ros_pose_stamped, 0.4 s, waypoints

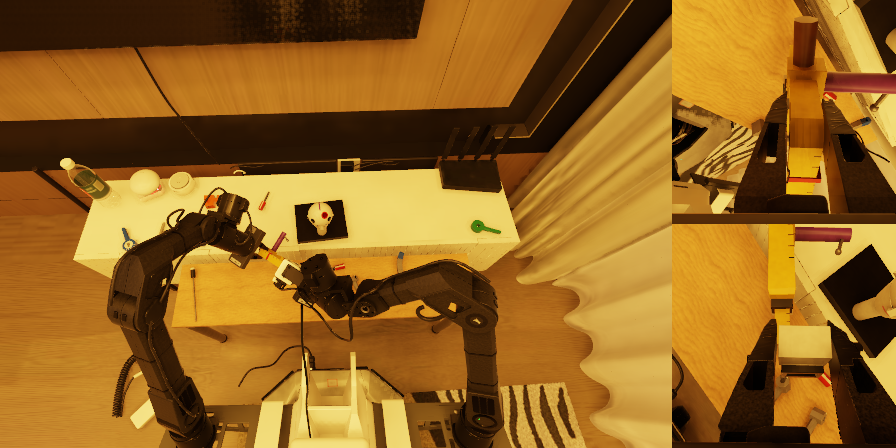R 296 71 201, 59 48 -65, 78 -53 32, 28. L 372 183 145, 13 -37 -92, 81 -50 31, 18. Camera 34 -14 982, 45 0 -89, -1 -100 0
right_pose: {position: {x: 0.2958, y: 0.0712, z: 0.2007}, orientation: {x: -0.772, y: -0.479, z: -0.415, w: 0.053}}
right_gripper: {position: 0.0279}
left_pose: {position: {x: 0.3715, y: 0.1826, z: 0.1448}, orientation: {x: 0.866, y: 0.460, z: -0.031, w: 0.196}}
left_gripper: {position: 0.0179}

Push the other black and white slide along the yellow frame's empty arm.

right_pose: {position: {x: 0.2900, y: 0.0833, z: 0.2027}, orientation: {x: -0.762, y: -0.493, z: -0.417, w: 0.058}}
right_gripper: {position: 0.0000}
left_pose: {position: {x: 0.3724, y: 0.1816, z: 0.1437}, orientation: {x: 0.866, y: 0.459, z: -0.032, w: 0.197}}
left_gripper: {position: 0.0000}
